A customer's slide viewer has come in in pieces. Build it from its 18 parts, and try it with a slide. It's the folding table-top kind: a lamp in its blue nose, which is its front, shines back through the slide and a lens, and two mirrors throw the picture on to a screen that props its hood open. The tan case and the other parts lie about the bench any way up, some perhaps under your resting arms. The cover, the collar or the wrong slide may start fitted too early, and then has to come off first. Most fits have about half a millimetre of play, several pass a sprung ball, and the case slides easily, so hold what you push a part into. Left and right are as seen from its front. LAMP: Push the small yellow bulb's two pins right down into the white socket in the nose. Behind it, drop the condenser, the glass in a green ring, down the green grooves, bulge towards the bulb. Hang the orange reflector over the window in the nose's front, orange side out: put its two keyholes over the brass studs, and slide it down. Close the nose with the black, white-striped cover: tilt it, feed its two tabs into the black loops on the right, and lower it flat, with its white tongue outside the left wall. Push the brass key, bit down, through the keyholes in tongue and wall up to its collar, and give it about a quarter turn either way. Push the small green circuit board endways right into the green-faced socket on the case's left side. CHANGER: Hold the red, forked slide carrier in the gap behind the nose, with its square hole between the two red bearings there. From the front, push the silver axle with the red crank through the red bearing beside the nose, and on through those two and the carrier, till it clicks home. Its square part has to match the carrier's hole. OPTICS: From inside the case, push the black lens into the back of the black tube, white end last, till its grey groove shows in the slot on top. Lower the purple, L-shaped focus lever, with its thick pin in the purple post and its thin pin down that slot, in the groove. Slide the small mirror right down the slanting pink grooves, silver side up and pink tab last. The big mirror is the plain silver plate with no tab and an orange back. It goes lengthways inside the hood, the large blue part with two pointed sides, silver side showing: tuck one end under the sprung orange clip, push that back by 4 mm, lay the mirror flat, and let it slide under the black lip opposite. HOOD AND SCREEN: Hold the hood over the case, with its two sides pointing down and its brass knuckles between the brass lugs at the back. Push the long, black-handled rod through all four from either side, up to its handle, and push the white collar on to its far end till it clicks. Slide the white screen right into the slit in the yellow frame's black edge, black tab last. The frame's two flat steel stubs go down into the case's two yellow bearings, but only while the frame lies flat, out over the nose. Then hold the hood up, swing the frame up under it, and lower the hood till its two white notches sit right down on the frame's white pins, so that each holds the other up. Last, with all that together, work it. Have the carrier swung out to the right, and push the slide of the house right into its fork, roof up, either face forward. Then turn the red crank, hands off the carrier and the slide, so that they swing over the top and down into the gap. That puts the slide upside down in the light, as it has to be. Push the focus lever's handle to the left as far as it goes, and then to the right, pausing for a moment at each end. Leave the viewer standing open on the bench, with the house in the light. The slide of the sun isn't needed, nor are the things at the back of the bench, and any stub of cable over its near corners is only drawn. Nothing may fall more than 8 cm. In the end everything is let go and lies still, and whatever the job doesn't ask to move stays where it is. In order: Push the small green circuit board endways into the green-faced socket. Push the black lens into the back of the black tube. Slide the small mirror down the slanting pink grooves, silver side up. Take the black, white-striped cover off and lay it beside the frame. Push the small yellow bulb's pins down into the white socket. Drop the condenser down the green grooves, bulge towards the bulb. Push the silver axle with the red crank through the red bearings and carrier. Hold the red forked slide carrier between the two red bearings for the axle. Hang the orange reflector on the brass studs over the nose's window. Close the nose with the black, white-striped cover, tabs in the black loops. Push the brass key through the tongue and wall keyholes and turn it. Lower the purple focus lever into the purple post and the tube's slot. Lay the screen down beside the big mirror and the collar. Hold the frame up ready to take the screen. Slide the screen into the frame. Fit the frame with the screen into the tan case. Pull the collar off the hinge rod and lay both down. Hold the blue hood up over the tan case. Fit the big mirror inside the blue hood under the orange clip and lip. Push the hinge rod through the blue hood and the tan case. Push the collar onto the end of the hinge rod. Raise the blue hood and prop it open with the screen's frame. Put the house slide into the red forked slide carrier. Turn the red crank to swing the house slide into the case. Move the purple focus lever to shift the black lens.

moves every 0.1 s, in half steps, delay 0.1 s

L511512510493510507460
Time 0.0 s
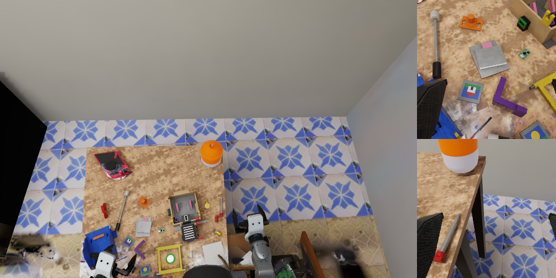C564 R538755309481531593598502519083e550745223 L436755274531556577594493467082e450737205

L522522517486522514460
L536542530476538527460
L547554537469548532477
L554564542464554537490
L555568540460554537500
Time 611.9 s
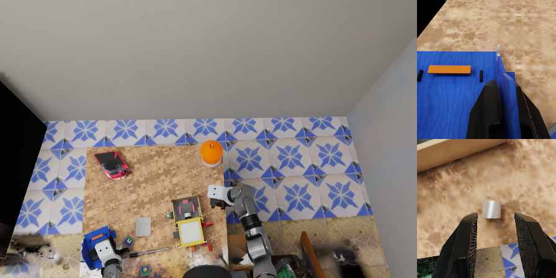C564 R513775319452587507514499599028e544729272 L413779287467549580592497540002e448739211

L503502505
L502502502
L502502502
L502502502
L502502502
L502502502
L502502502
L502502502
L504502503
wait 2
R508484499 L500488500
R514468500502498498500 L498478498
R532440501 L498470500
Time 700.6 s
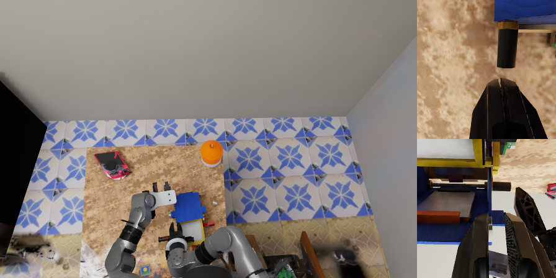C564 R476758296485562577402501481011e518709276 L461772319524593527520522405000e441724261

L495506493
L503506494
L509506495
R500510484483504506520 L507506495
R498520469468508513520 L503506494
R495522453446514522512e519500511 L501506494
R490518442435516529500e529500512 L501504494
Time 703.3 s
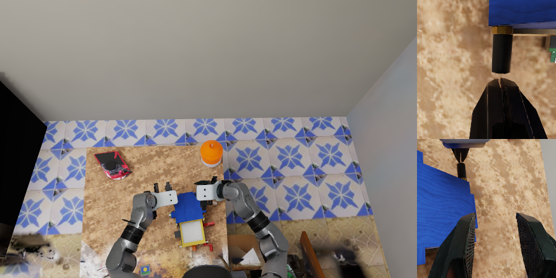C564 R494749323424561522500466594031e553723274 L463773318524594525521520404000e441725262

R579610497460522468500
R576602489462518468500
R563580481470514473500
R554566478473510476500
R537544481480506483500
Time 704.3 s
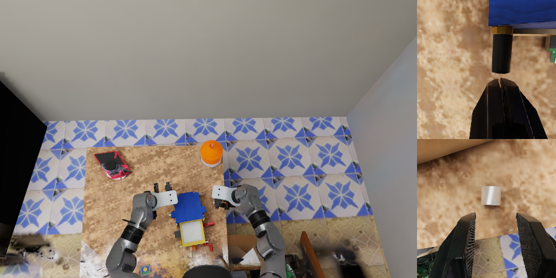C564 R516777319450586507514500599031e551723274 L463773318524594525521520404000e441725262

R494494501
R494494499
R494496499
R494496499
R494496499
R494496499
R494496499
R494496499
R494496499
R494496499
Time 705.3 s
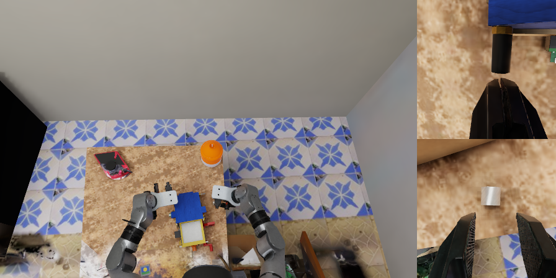C564 R516776319450586507514500599031e551723274 L463773318524594525521520404000e441725262

R496496501
R500498502
R502500502
hold
hold
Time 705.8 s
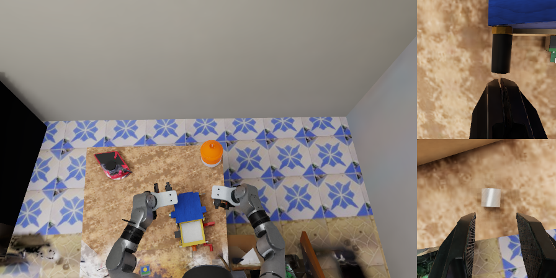C564 R516776319450586507513499599031e551723274 L463773318524594525521520404000e441725262

hold
hold
R496504497500502500500
R490508497500504500500
R492508497
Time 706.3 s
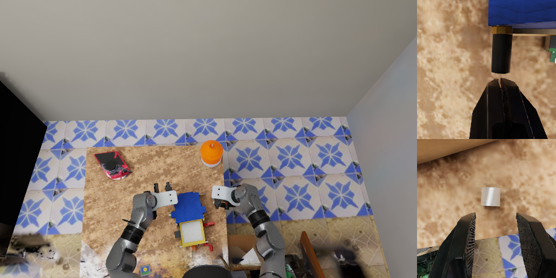C564 R516776319450586507513499599031e551723274 L463773318524594525521520404000e441725262

R491512495
R493514495498504502500
R495512495
R498514498
R496516497
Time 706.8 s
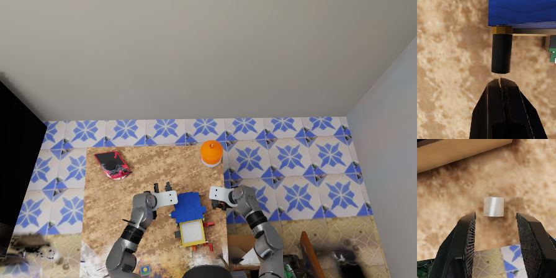C564 R514778319450586508514500599031e549724274 L463773318524594525521520404000e441725262

R496512497
R498506500
hold
hold
hold
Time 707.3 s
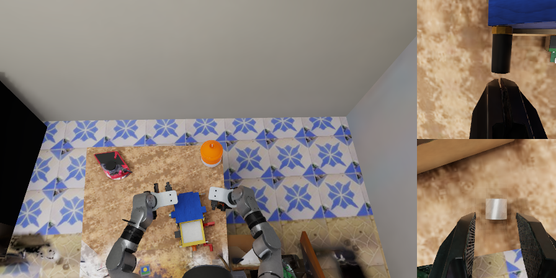C564 R513780319450586507515500599031e548724274 L463773318524594525521520404000e441725262

hold
R498506500
R494512501
R494512501
R495512503
R497514504
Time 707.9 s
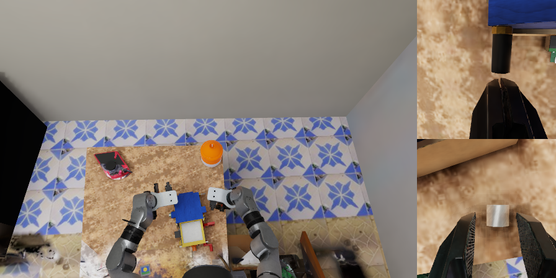C564 R512781319449586507515501599031e546725274 L463773318524594525521520404000e441725262

R496512501
R500508500
hold
R500502500502498500470
R500502500500498500470
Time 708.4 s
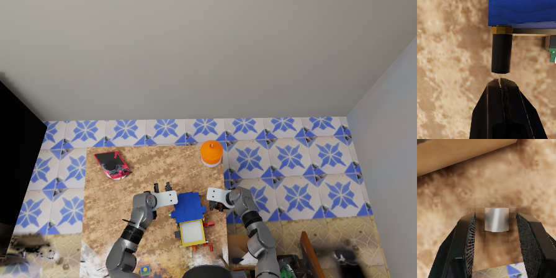C564 R512783319449586508516500599024e544724275 L463773318524594525521520404000e441725262

R500502500500500500483
R502502498500500498483
R502502498500500498483
hold
R504504499
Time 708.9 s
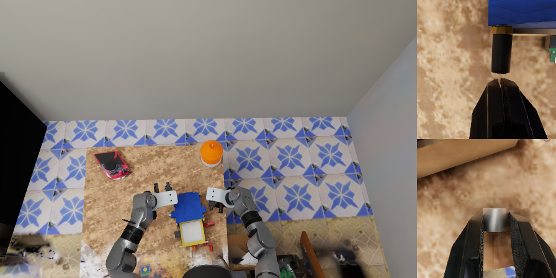C564 R511783319449586508515499599018e544724275 L463773318524594525521520404000e442725262

R504502499
R502502498
hold
hold
R500484500502498500490
R499468504506498499490
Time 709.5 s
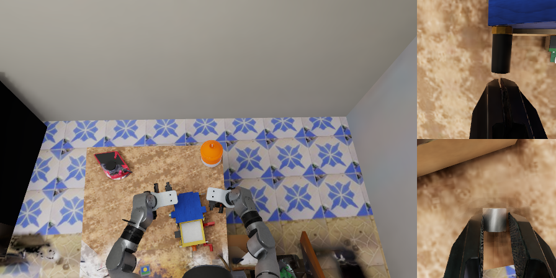C564 R511783319450586508515499599018e545724275 L463773318524594525521520404000e442725262

R494458515526484502490
R486458524544470504490
R483462534554458504490
R480464538554454504490
R484472528540462502490
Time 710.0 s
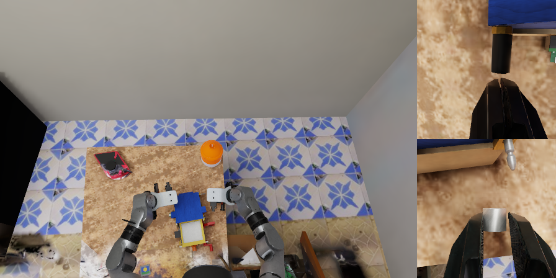C564 R510775324446582520498475597018e550724274 L463773318524594525521520404000e442725262

R493478523530470502490
R496488512516484502490
R499496506506492501490
hold
hold
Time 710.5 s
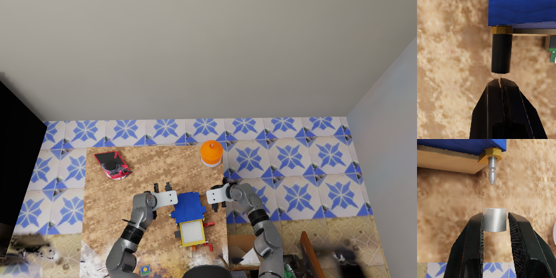C564 R508772328441577524483459590018e549722275 L463773318524594525521520404000e442725262

hold
hold
hold
L504500501
L506500501
R492498497 L504500501
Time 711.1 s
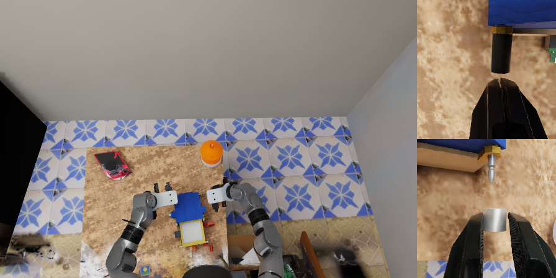C564 R509772328442578524483459590018e549722275 L463773318524594525521520404000e442725262

R489498494502502500490
R487498492
R495500493
R495502495
R492502497
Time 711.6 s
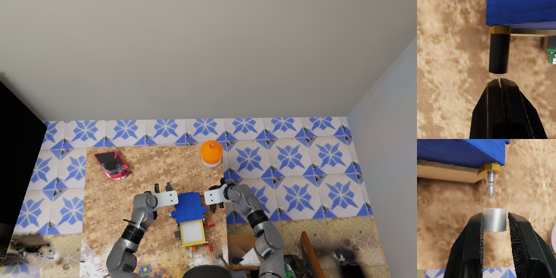C564 R506771327441577525483458589018e550723275 L463773318524594525521520404000e442725262

R490504497
R491504495
R494504497
R498504498
R500504498
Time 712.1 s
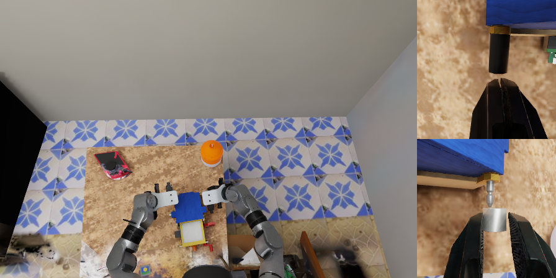C564 R505771327441577525483458589018e549723275 L463773318524594525521520404000e442725262

R502504498
R502504498
R500504498
R500504498
R502504498
R500504498 L502498502
R500504498
R503508496
R503512494
R503510494
R501508496
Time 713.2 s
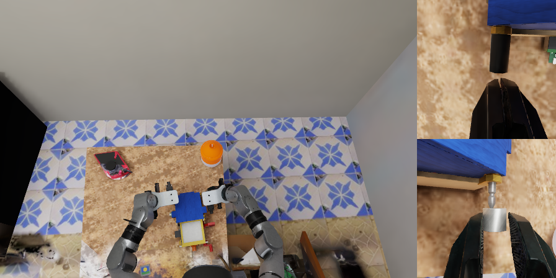C564 R505772326442577525483458589018e549723274 L463773319524594525521520404000e442725262

R501506496
R501504496
R503504496
R502504498
R504504499
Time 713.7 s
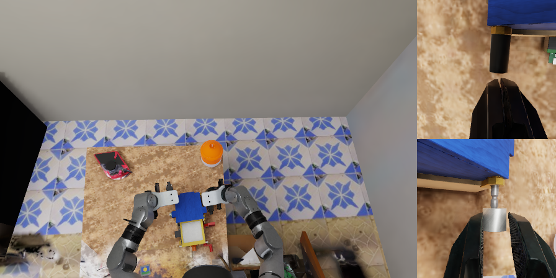C564 R504772326441577525483458589018e549724274 L463773319524594525521520404000e442725262

R504504499
R504504499 L502504500
R504506499 L502504500
R500506498
R496506497
R492506497
R490506497
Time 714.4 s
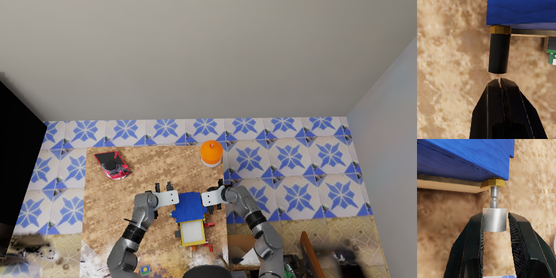C564 R504772326441577525483458589018e549724274 L464773319524594525521520404000e442725262

R486506496
R485506494
R483506493
R481506491
R477506489
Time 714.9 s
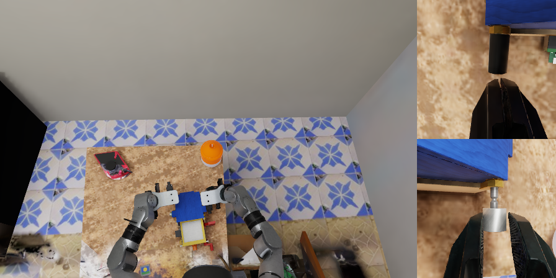C564 R504772327443578526485458589018e549724274 L463773319523594525521520404000e442725262

R476506486
R472506486
R470506483
R472506484498494502490
R490506488
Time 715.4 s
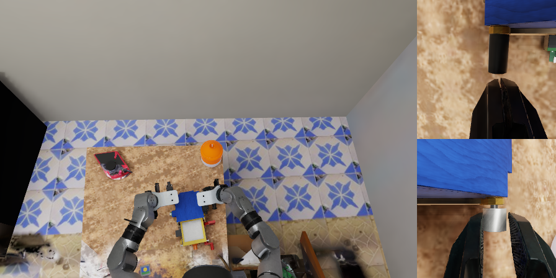C564 R500772326442577527485457589018e547724274 L463773319523594525521521404000e442725262

R494506489
R494506489
R494506489
R494506489
R494506489
R495506491
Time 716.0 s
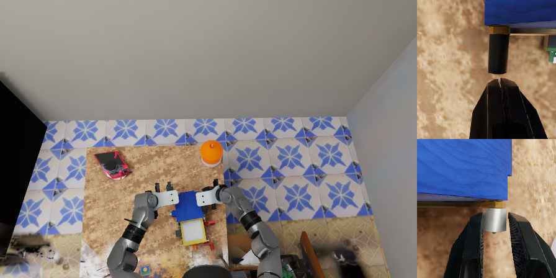C564 R500772326442577527485457589018e547724274 L463773319523594525521521404000e442725262

R495506491
R499502496500500500490
R500500500
R500500500500500500514
R500502500500500500509
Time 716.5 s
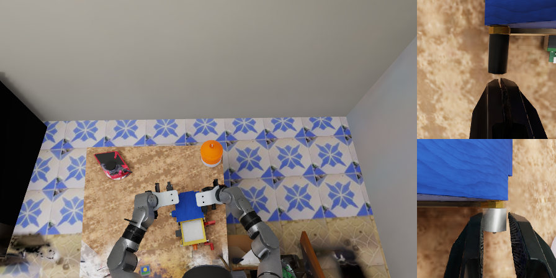C564 R500772326443577527485457589019e547724274 L463773319523594525521521404000e442725262

R500502500500500500506
R507500507
R507500507
R507500507
R512492504
R516486502
R522478499
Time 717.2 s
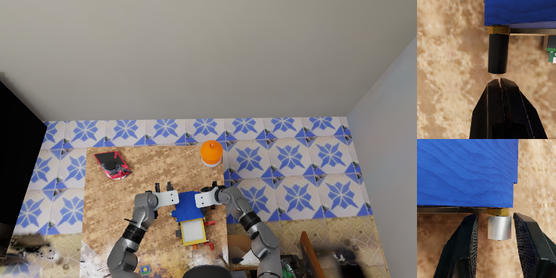C564 R499772325442578525482458589026e547724274 L464773319523594525520521404000e442725262

R524474500
R524474500
R520474503502506502500
R513480506502506502500 L496492497
R509486509502506502500 L495484495
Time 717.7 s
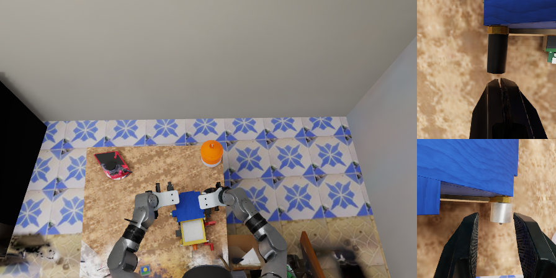C564 R502768323443578525482459589026e553724273 L464773319524594525520521404000e442725262

R507492509 L493478495
R508494511 L491480495
R508494511 L491482495
R510494512502506500500 L492484497
R510494512502506500500 L490488497
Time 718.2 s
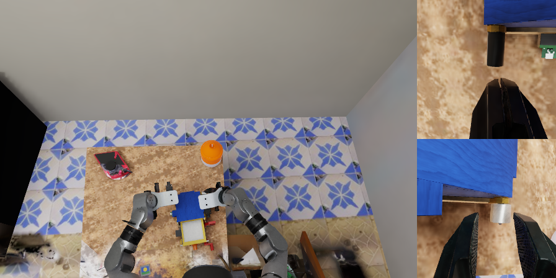C564 R502767322442578524482459589026e553724273 L463769318524594525520521404000e441724261

R510494512502506500500 L492488497
R508494511 L492486497
R508492511504504503500 L492488497
R506494511 L492492499
R505494509 L494498499
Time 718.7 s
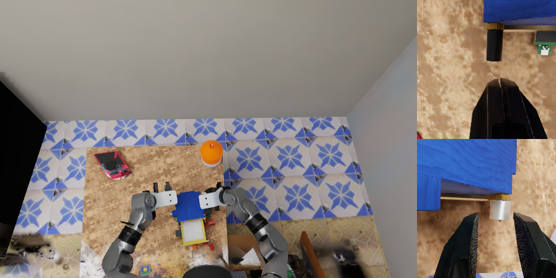C564 R503767323443578525483459589026e553724273 L463767317524594525520521404000e440723261

R505496509 L494498501
R505496509 L494500501
R507496509 L494500501
R505496509 L494500501
R505496509 L494500501
R505496509 L494500501
R505496509 L494500501
R505496509 L494500501
R505498507 L494500499
R503498505 L496500499
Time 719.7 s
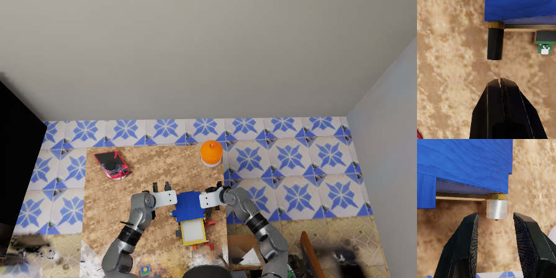C564 R503767323442578526483458589026e553724273 L463767317524594525520521404000e439723261

R504498503
hold
hold
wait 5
R499482494497504508474 L503480494501498496500
R500464488494508515474 L507460491501496492500
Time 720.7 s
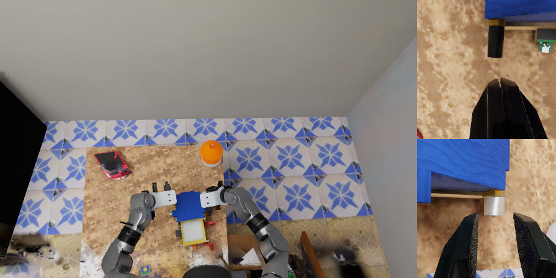C564 R504766324442577527485458589020e554724272 L462766317524594525521521404000e439723260

R501442478485516530488 L517446466500486472500
R500430470479522543500 L526444445501476454500
R501436466476528555500 L532454430501468437500
R501448466473530561500 L540458431506464430500
R501462466474530565500 L538470433506462428500
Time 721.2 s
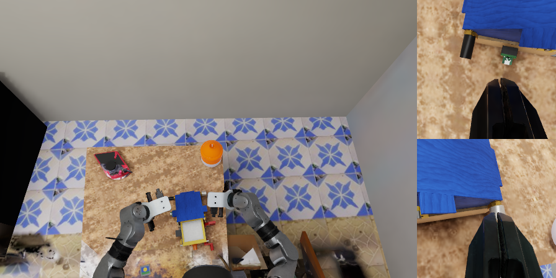C564 R505756318427563527509470595000e561727266 L465760306544585529541510409000e435726249

R505468468474532565500 L538476435508462428500
R505472468474532565500 L532488436508462430500
R503472468474532565500 L530496432508462432500
R505478468474532565500 L530508432510462433500
R507480469476532565500 L531518430510464433500
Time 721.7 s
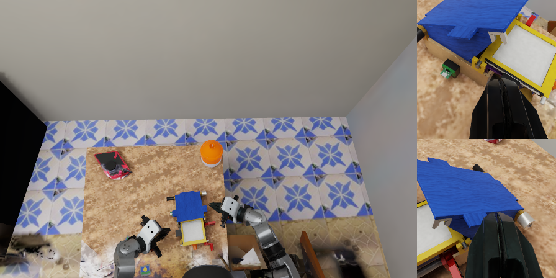C564 R506753310413532538541503591000e563737251 L473760289569553549566481427000e443739223

R507494469477530563500 L530532432509466437500
R507508467477530563500 L530546432505470438500
R506528471480524554500 L528554446505478450500
R506546475483520544500 L526558457504486462500
R503546482488512529500 L521552469501494478500
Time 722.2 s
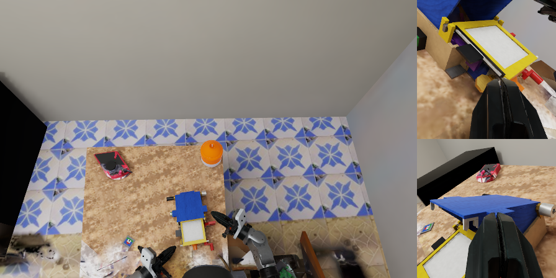C564 R508755304417501556551540576000e557744235 L477769277569520569569456443000e462741205

R499542482491508519500 L520542477500498484500
R496526485495502509500 L518522485499502490500
R492514485495500505500 L518510488499502492500
R492508487 L518502490499502494500
R490504488 L518500490499502494500
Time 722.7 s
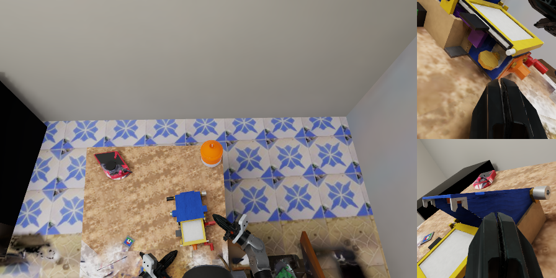C564 R509760303421494561552548571000e552745233 L478775275569515571568452445000e465742207

R490504488 L518500490499502494500
R488504488 L518500490499502494500
R488502488 L518500490497502493500
R488504488 L518500490497502493500
R488504488 L518500490497502493500
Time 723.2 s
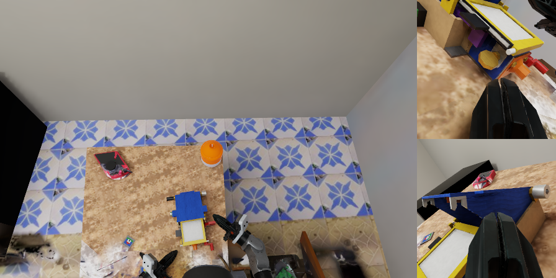C564 R509760303421495561552548571000e552745232 L478775275568515571568452445000e465742207

R488504488 L518498490499504494500
R488504488 L518498490499504494500
R488504488 L518498490499504494500
R489502490 L516500490499502494500
R493502493 L516500490499502494500
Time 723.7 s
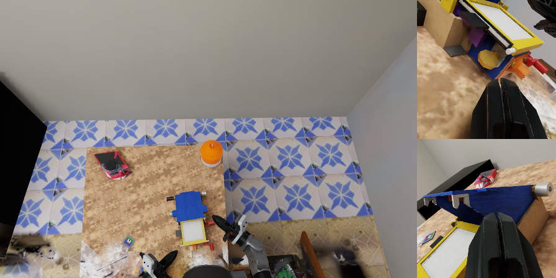C564 R509761302421495561551549571000e552745232 L478775274569515571568452445000e465742207

R497500495 L513500492
L511500494
L511500494
L511500494
L511500494
L511500494
L507500495
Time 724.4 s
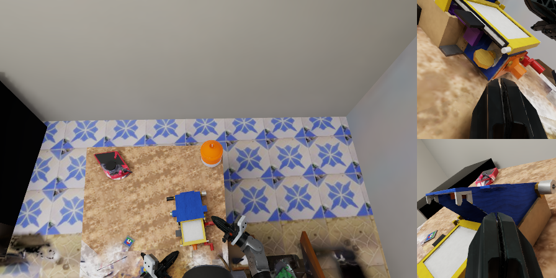C564 R508761301420495560550549571000e552745232 L479775274569514571567451444000e465742207

L505500497
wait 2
R493498507
R484498514500502502500
R477498521
R477504521
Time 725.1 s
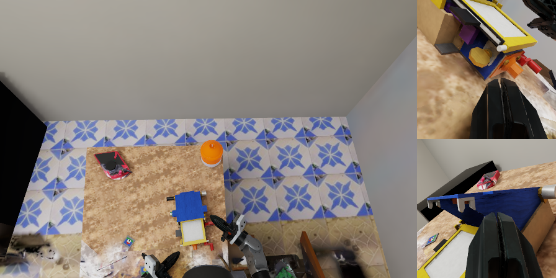C564 R506760302421493561550550571000e551746233 L480775274570513571566450444000e465742206

R477504519
R477504519
R483492522
R488482525
R492474527
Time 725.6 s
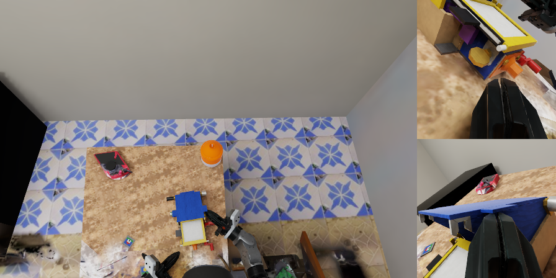C564 R502759307421493561550550570000e548746237 L480775273570513571566450444000e465742206

R493464531
R495468532
R496474530
R497484520 L507500509
R500492512 L515500518498500500500
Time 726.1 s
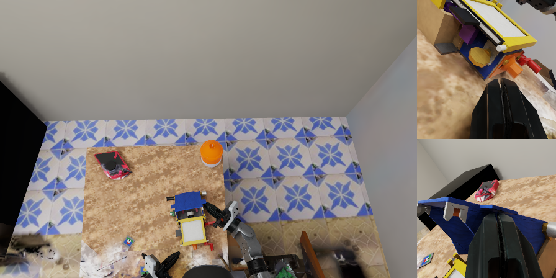C564 R500753312421494561550550570000e549746241 L480775273570513571566450444000e466742206

R501496506 L521502525
R501496504 L525502526
R501496504 L523500524
R501496504 L521498521
R499496504 L516478516
